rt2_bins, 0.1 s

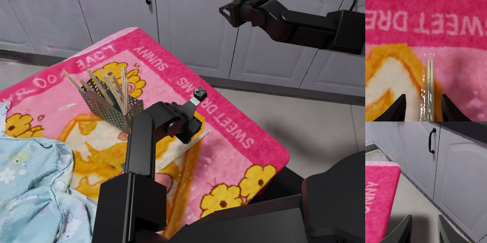R 547 -318 211, 92 -13 -37, -14 -99 0, 25. L 382 37 86, -5 -61 -79, -99 11 -2, 34. Camera 114 388 739, 38 -43 -82, -75 -66 0

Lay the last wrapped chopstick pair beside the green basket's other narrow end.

0 128 128 128 128 128 128 188 126 126 126 129 129 127 166
